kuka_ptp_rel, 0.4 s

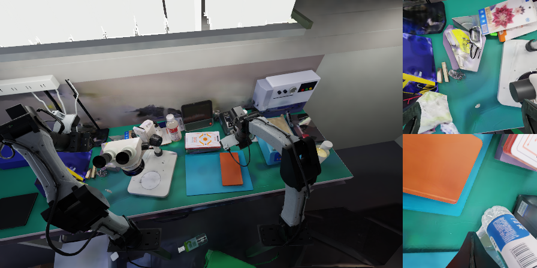R joints 23 111 92 -57 6 -92, 398 -163 109, 26 -1 -97, 88 41 23, 0. L joints 41 89 110 -87 18 37, 273 482 315, 49 2 -87, 1 -100 -2, 98. Camera -129 21 862, 62 0 -78, -3 -100 -2

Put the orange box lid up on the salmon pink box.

R: PTP_REL {A1 0.04, A2 0.34, A3 0.34, A4 -0.28, A5 -0.05, A6 0.11}
L: GRIP(98.2)
